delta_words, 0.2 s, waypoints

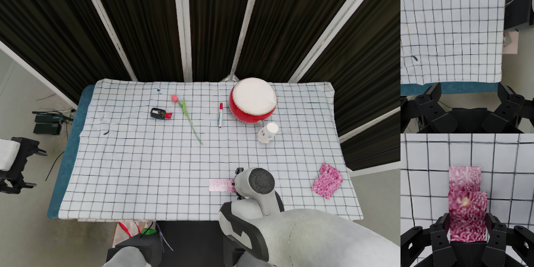R 178 822 78, 2 100 6, 2 6 -100, 52. L -483 555 101, 1 100 -1, -4 -1 -100, 85. Camera 877, 1 93 37, 100 -2 0

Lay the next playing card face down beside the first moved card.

R left 35 down 2 away 2 tipaway 2 ccw 1 tipright 1 close 10 L right 0
